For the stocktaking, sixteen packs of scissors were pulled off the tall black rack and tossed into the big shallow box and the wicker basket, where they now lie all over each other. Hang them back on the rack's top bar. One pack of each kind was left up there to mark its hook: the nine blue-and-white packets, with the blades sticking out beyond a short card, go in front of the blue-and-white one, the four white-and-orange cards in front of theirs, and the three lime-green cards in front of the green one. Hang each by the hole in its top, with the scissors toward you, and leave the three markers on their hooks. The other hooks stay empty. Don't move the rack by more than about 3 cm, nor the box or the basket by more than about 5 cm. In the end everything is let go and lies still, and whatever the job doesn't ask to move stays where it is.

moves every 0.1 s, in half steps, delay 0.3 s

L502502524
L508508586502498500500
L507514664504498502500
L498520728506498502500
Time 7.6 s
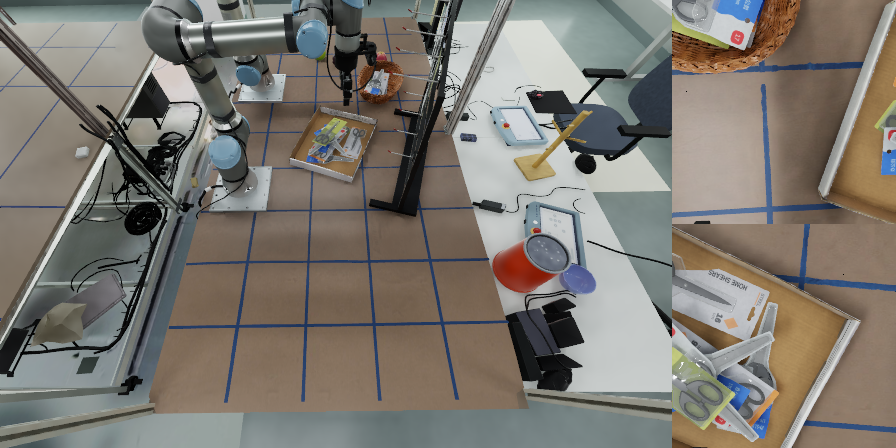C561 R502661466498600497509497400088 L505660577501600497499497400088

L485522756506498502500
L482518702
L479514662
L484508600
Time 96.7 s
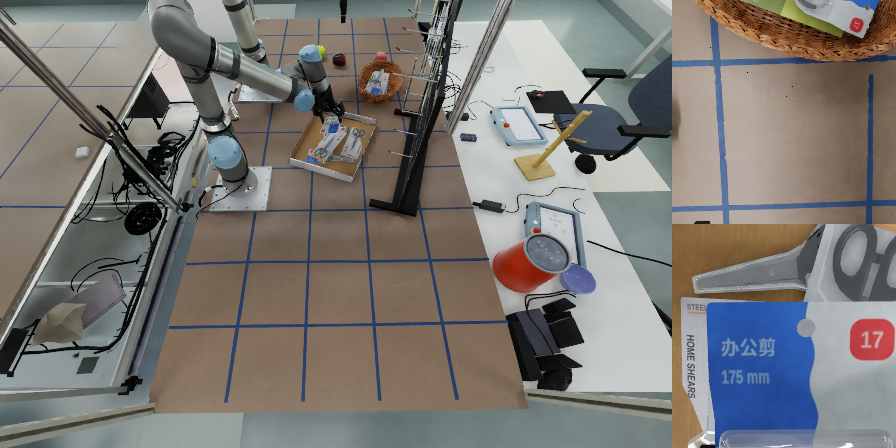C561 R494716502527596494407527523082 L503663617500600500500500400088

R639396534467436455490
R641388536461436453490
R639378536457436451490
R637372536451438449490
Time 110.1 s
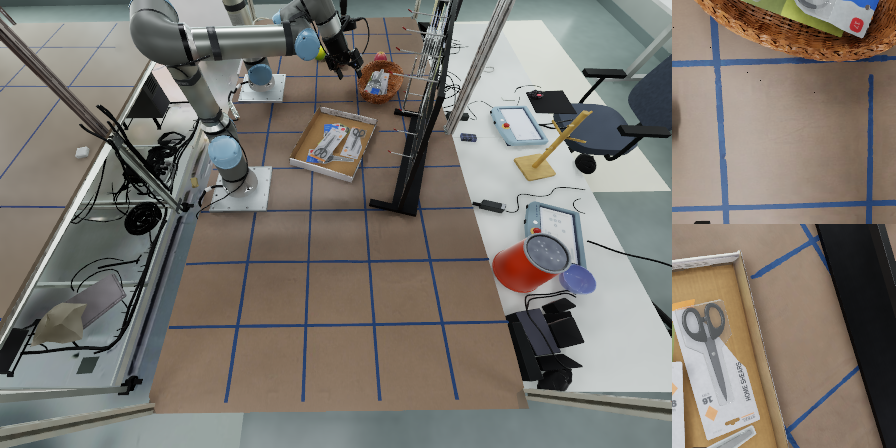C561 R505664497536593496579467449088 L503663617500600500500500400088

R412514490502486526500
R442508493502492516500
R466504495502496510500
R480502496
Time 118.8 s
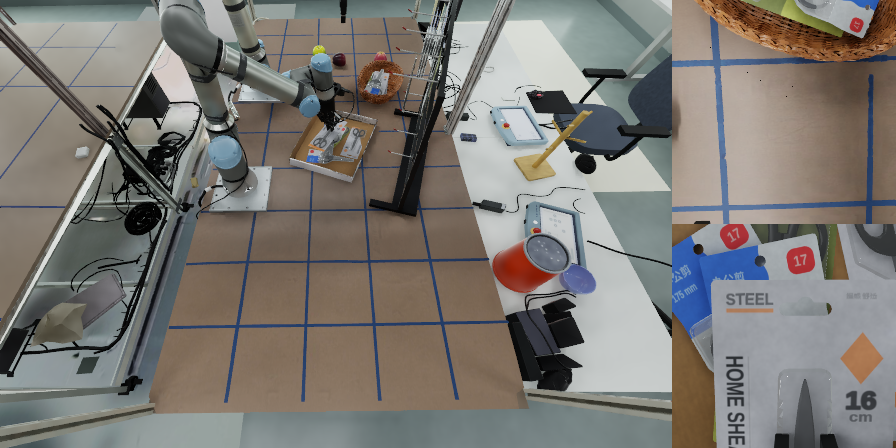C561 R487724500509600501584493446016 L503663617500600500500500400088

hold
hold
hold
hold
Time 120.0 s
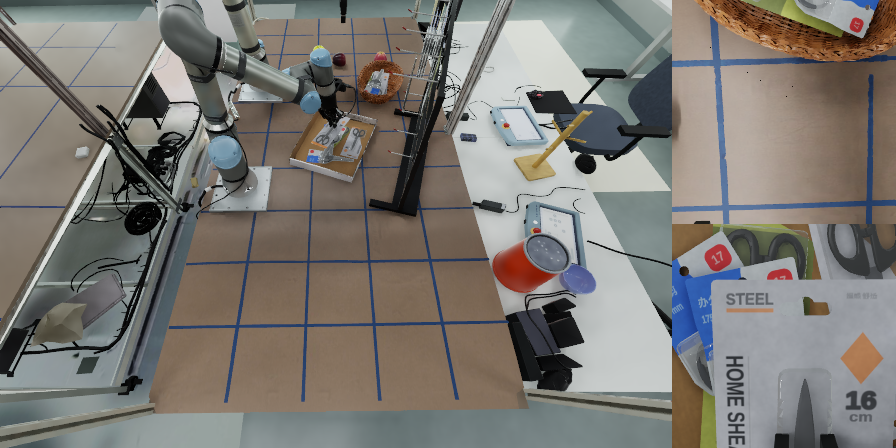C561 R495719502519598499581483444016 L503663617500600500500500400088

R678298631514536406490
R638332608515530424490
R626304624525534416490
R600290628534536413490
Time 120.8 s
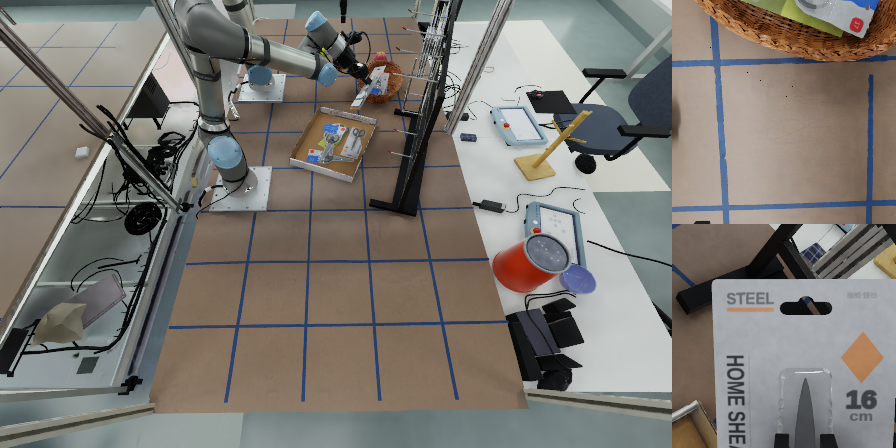C561 R534676529577563492536446424016 L503663617500600500500500400088

R509414550523516466490
R505450530516510480490
R502476516508504490490
R502490508504502496490
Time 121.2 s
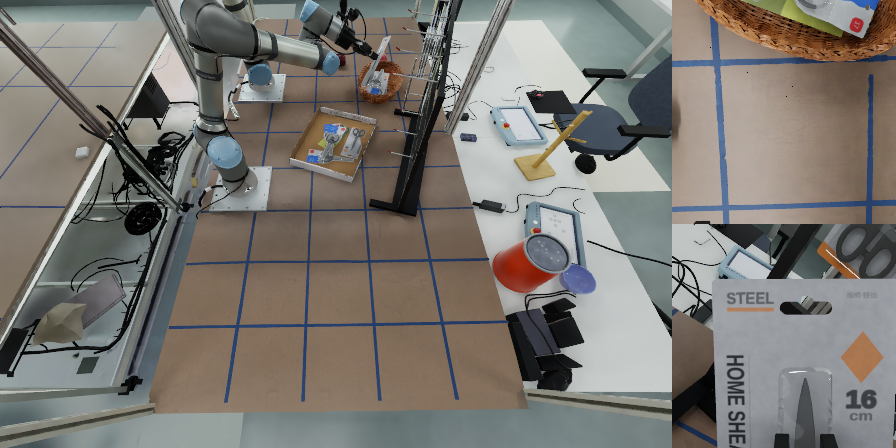C561 R538659539589545490516450415016 L503663617500600500500500400088

R502496504
R500500502
hold
hold
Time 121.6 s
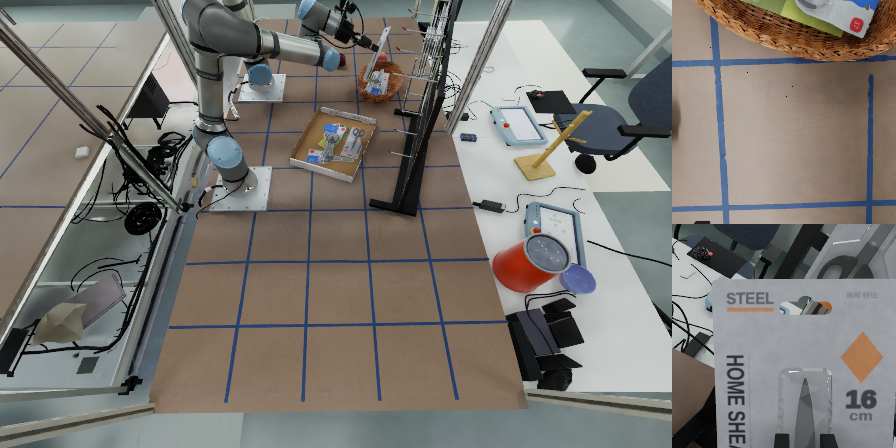C561 R538656541591541490512453413016 L503663617500600500500500400088

hold
R516486504506502494490
R552444515520510476490
R596392526539522453490
R629350528559532433490
R636334520573538419490
R620348506575538419490
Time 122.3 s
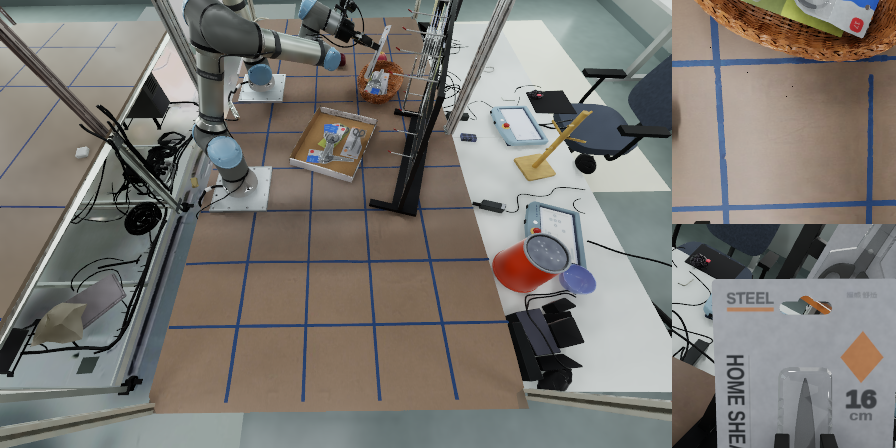C561 R542652542592537490507456410016 L503663617500600500500500400088

R588384496565532431490
R554426491547522453490
R528460492530514471490
R514480492516508486490
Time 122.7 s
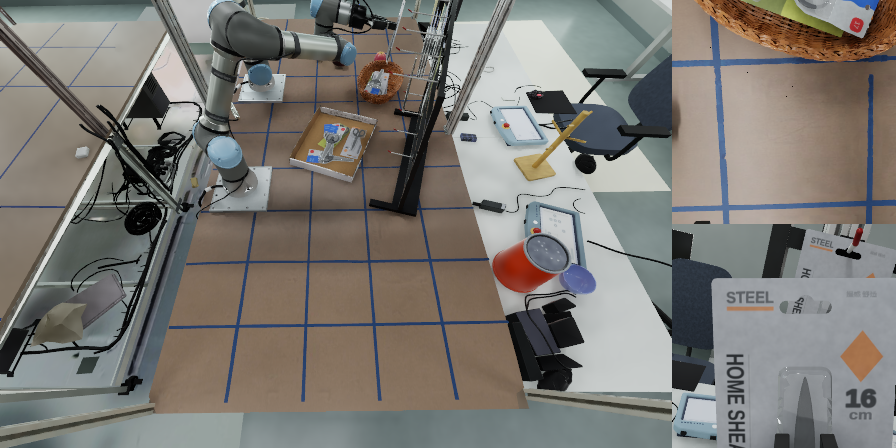C561 R558633545598510482483485402016 L503663617500600500500500400088

R506490494508504494490
R504496496
R502498498
hold
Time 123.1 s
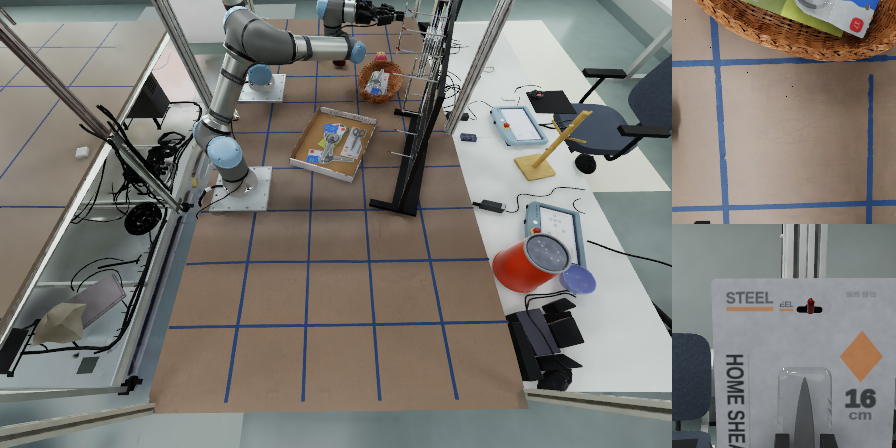C561 R561628544597501477477499403016 L503663617500600500500500400088

hold
hold
hold
R508502498
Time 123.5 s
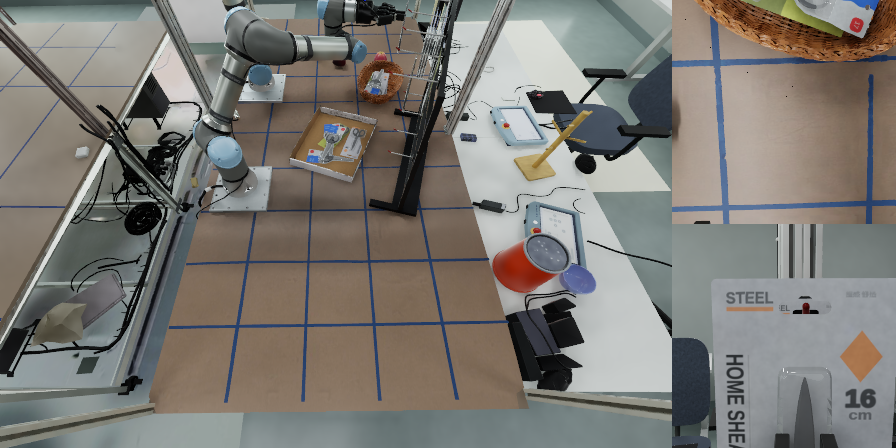C561 R562628544597500476476500403016 L503663617500600500500500400088

R516502494
R522504494
R524502494
R524506494
R524508494
R524510494
R522510496
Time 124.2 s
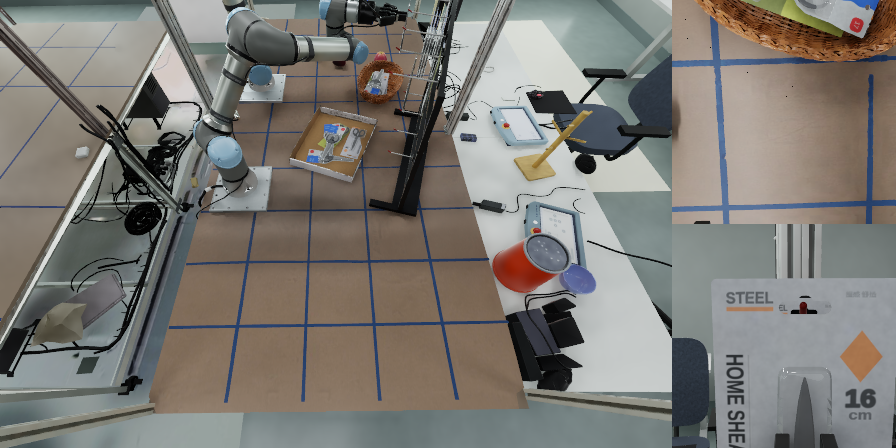C561 R564628543597500476476500403016 L503663617500600500500500400088

R524508496
R524506496
R530504493500502498490
R536504491
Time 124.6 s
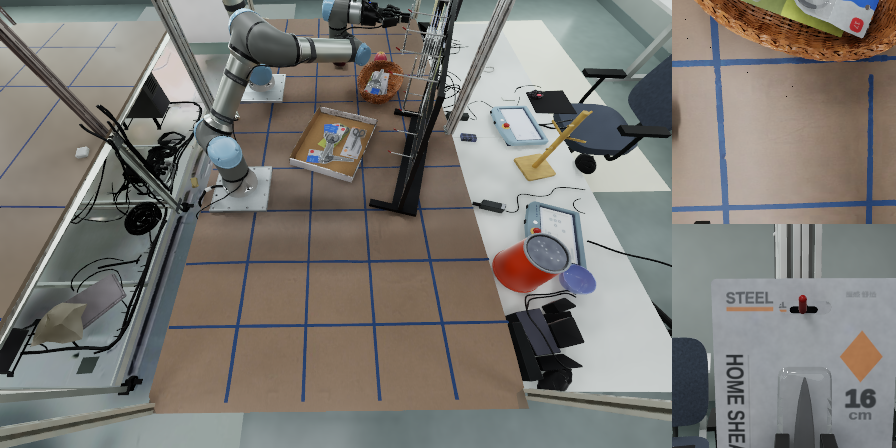C561 R567629542597500476476500403016 L503663617500600500500500400088

R540502489500504500490
R536502489
R538502489
R538502489498504500490
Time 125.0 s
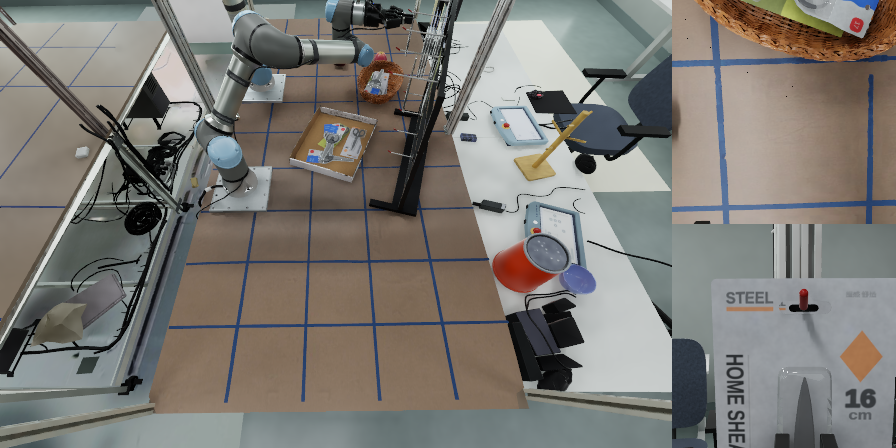C561 R570630541597500476476501403016 L503663617500600500500500400088

R538502489
R536502491
R534502491
R532502491500502500490
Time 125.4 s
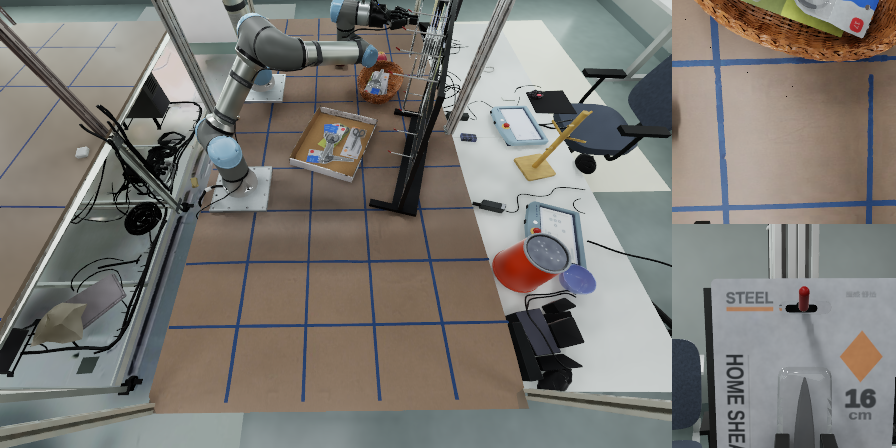C561 R575630540597500474474500403016 L503663617500600500500500400088

R530502493
R528502494
R526502494
R524502496
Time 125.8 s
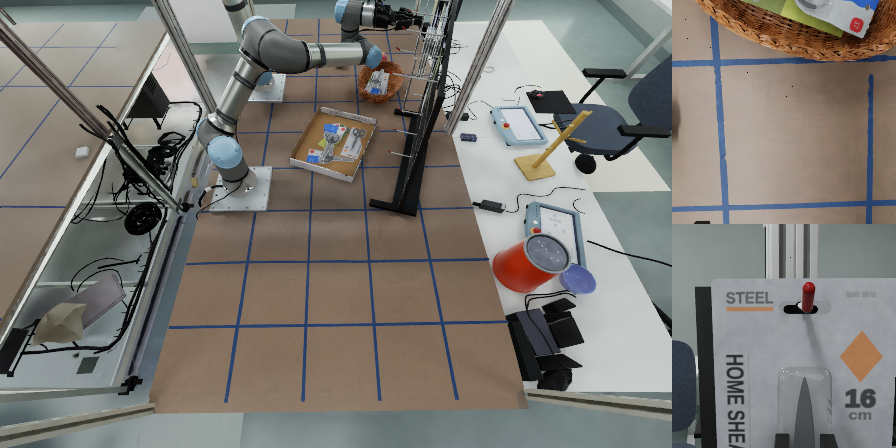C561 R579630539596500473473500404016 L503663617500600500500500400088

R520502496
R518502496
R516502498
R514502498
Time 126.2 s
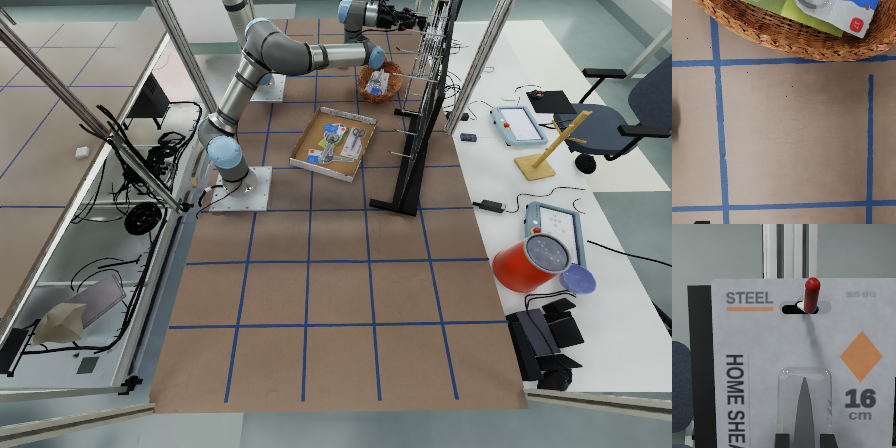C561 R582630538596500473473500404016 L503663617500600500500500400088

R514502498
R512500498
R512500498
R510500498
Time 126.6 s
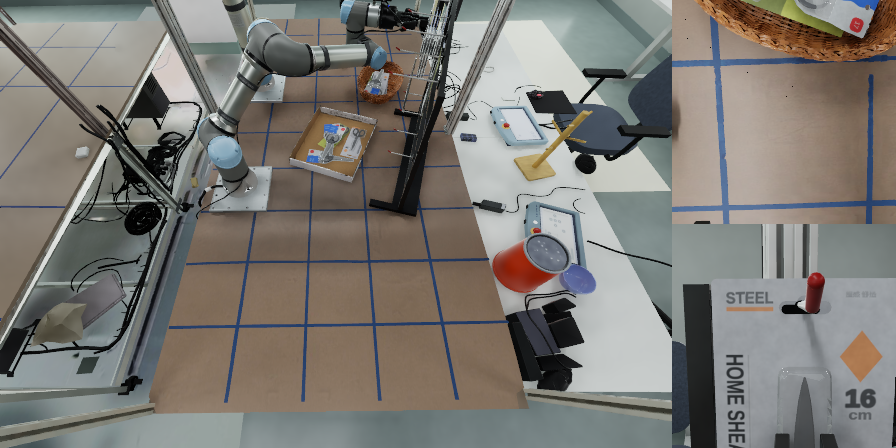C561 R584630537596500473473500404016 L503663617500600500500500400088

R510500498
R508502498
R508502500
R508502500
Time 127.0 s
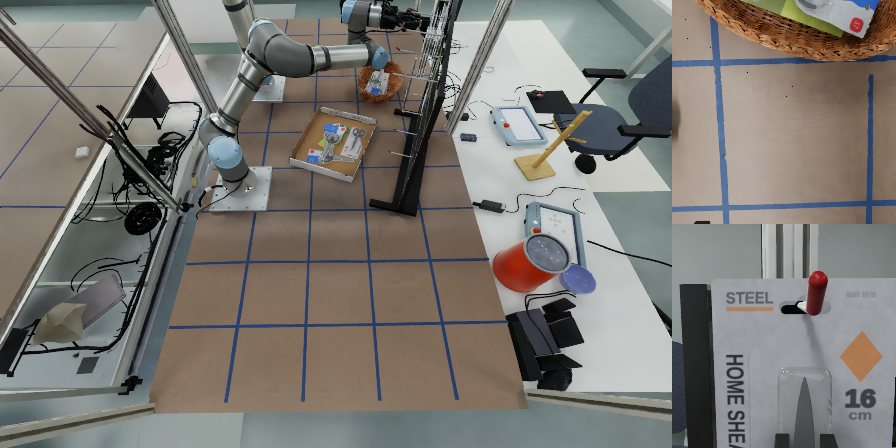C561 R585630537596500473473500404016 L503663617500600500500500400088

R508502500
R508502500
R508500500
R508500500
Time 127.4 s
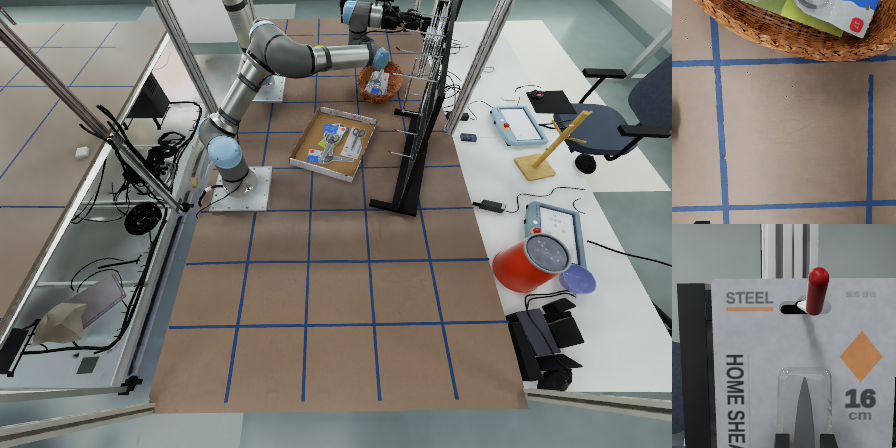C561 R586630537596500473473500404016 L503663617500600500500500400088

R508500498
R508500500
R506502500
R504502500
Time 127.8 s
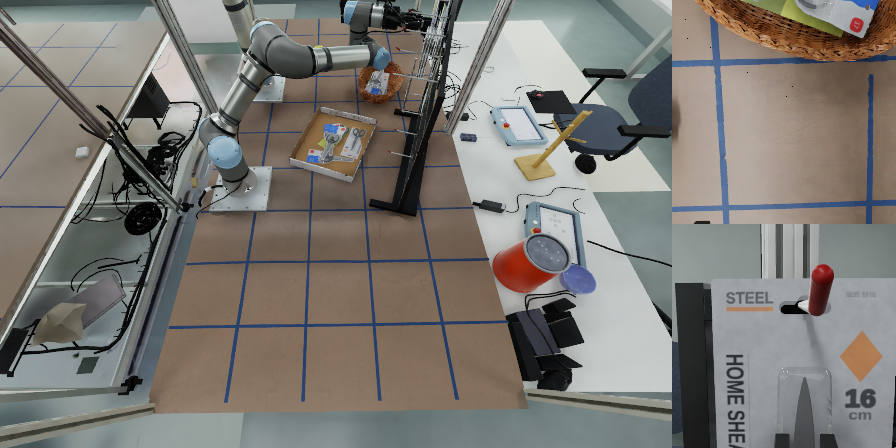C561 R587630536596500473473500404016 L503663617500600500500500400088

hold
hold
hold
R500502502500502500540
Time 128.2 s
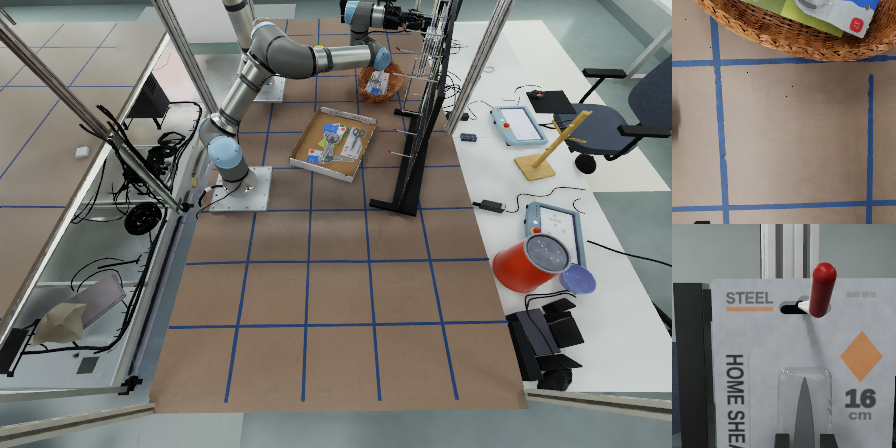C561 R588631536596500473473500404016 L503663617500600500500500400088

R500502502500502500540
R498502502500502500540
R496502502500500500540
R494502502500500500540
R496502502500500500540
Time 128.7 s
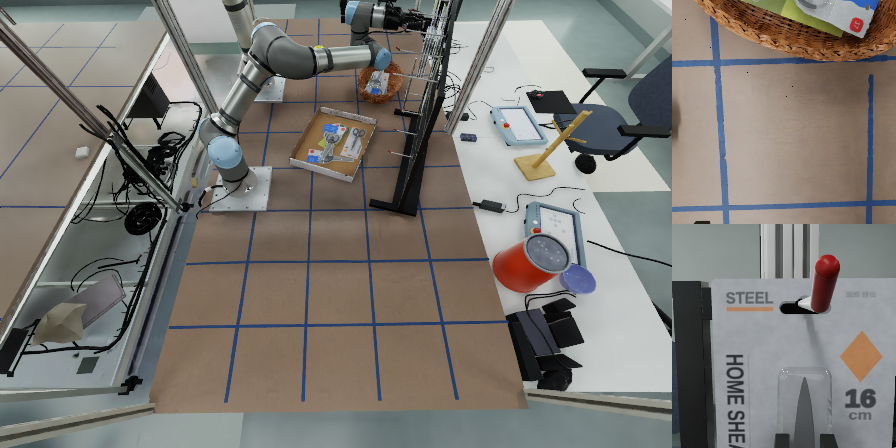C561 R588631536596500472472500404021 L503663617500600500500500400088

R496500500500500500537
R498498500500500500532
R498498500500500500529
R498498498500500500519
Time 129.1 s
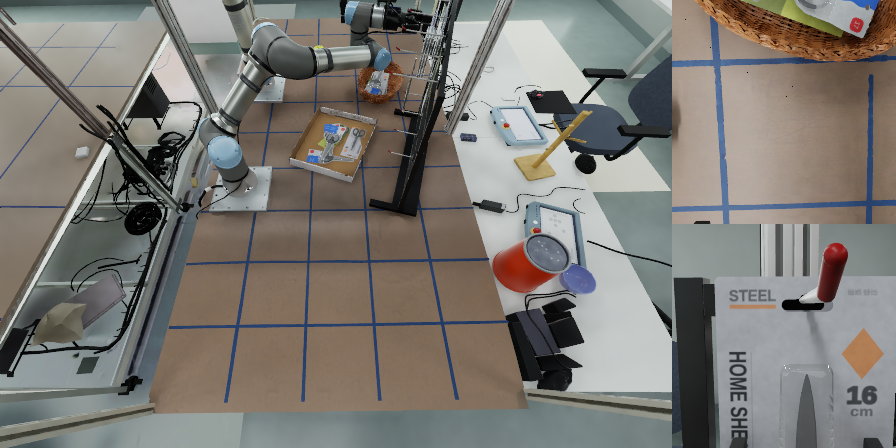C561 R587631536596500472472500404059 L503663617500600500500500400088

R498496498500500500506
R500496498
hold
hold
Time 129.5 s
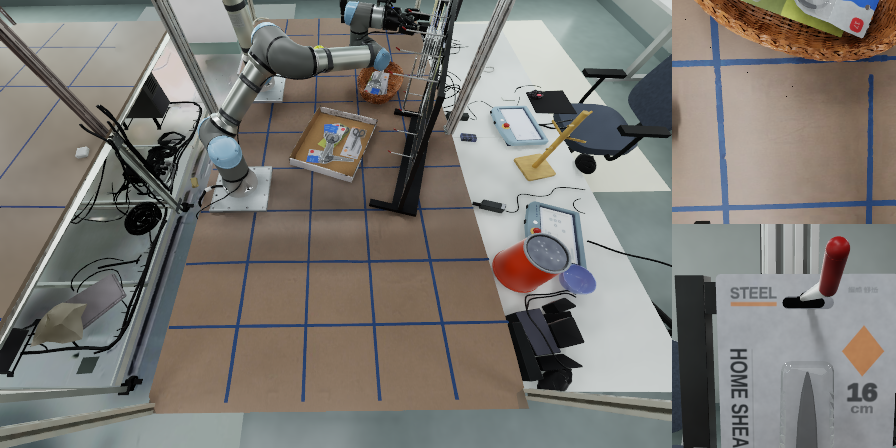C561 R587631536596500472472500404088 L503663617500600500500500400088

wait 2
R474500510
R417498529
R357500547
R339502549
R369502536
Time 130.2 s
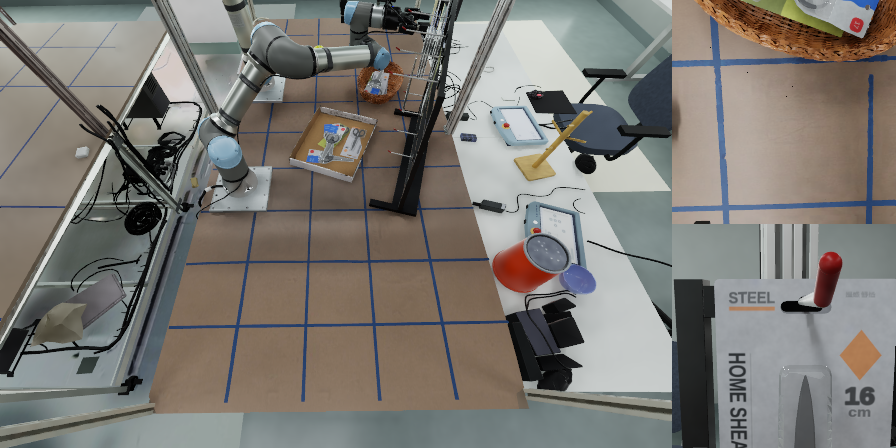C561 R586631537596500472472500404088 L503663617500600500500500400088

R410502524
R450502511
R474502506
R488502502
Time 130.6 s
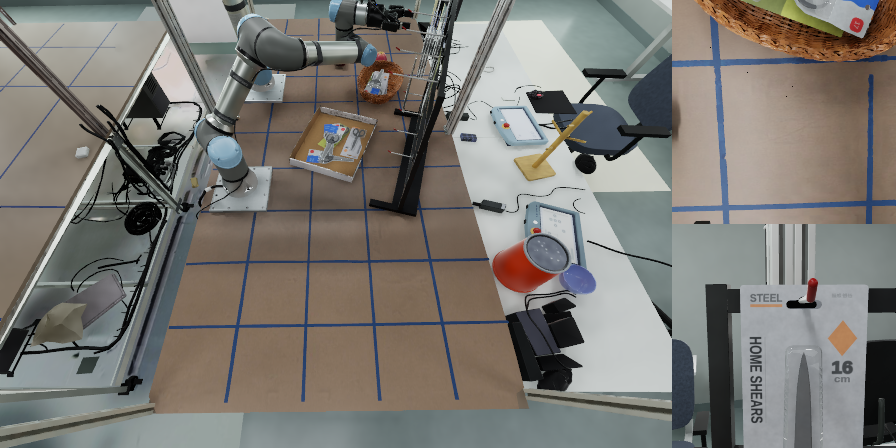C561 R569631542596500472472500404088 L503663617500600500500500400088

R494502502
R496502502
hold
hold
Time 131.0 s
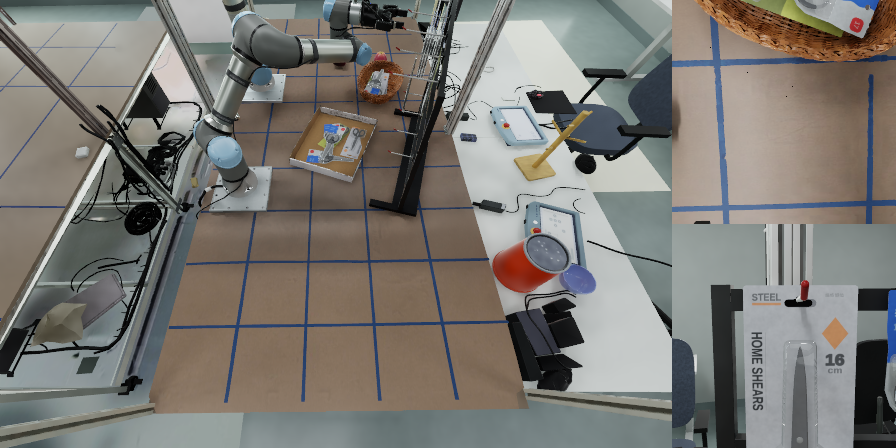C561 R566631543596500472472500404088 L503663617500600500500500400088

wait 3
R504498498498500502500
R506496496494498504500
R510492494486496510500
R514486490478492518500
R518484484468488527500
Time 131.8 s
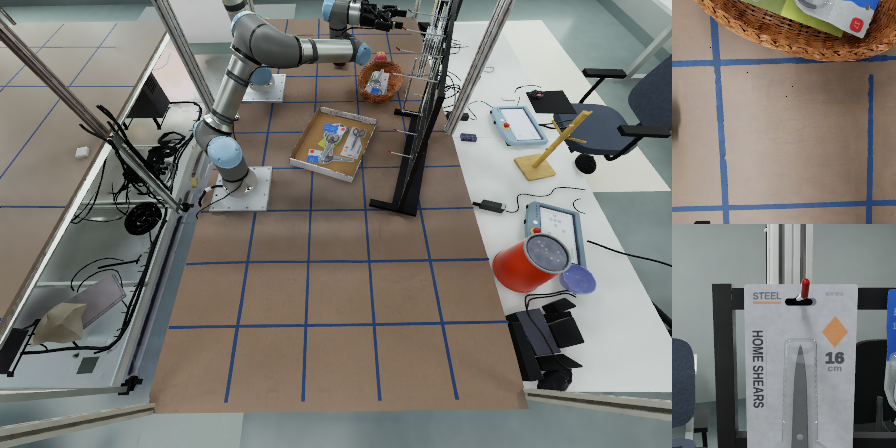C561 R566631543596500472472499404088 L503663617500600500500500400088

R518484478461484535500
R516490472455480541500
R509498464449476549500
R497508454445474555500
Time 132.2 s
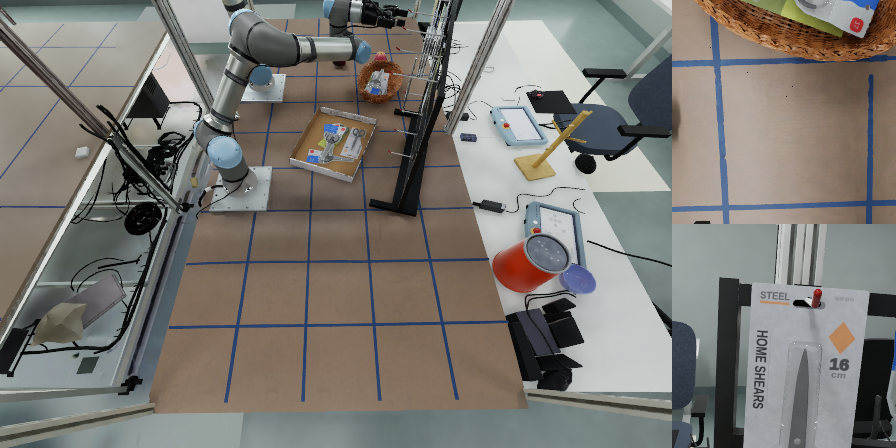C561 R567629542597505475476488404088 L503663617500600500500500400088

R483522444441470563500
R465538433441466569500
R443554423441462573500
R416568413443460577500
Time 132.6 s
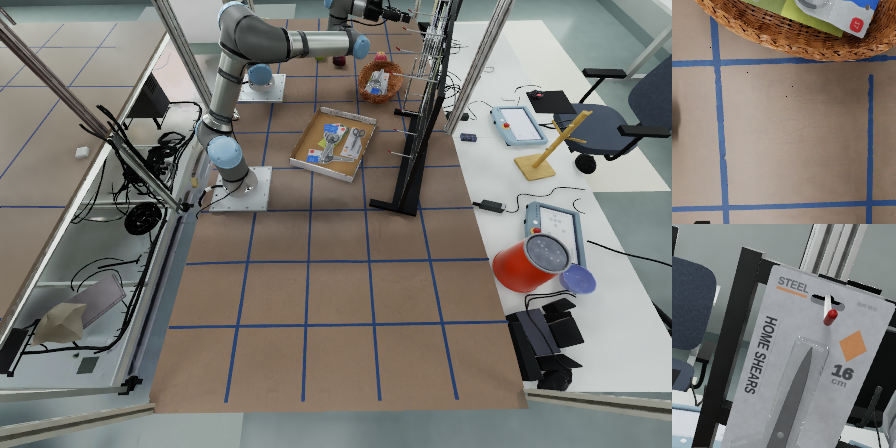C561 R568629538596521482491464407088 L503663617500600500500500400088

R390582406447458581500
R364594400451456583500
R338602397457456585500
R314606397465456585500
